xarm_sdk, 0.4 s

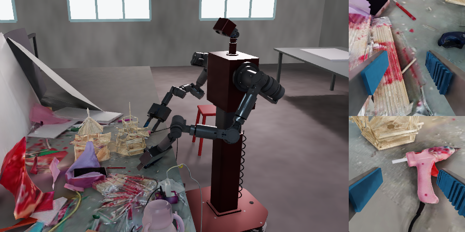R 402 -295 62, 64 31 -71, 40 -92 -4, 74. L 578 210 79, 36 -56 -75, -85 -53 -2, 51. Camera 950 1678 888, -32 -88 -34, -94 34 0
right.set_servo_cartesian([402.3, -294.5, 62.5, -176.8, -44.9, 21.3])
right.set_gripper_position(850)
left.set_servo_cartesian([578.5, 210.3, 79.2, -178.8, -41.6, -59.1])
left.set_gripper_position(588)

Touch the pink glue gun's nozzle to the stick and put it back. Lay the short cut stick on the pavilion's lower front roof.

right.set_servo_cartesian([409.8, -318.8, 56.2, -180.7, -40.6, 24.1])
left.set_servo_cartesian([577.2, 210.9, 76.7, -179.2, -41.5, -58.6])
left.set_gripper_position(586)
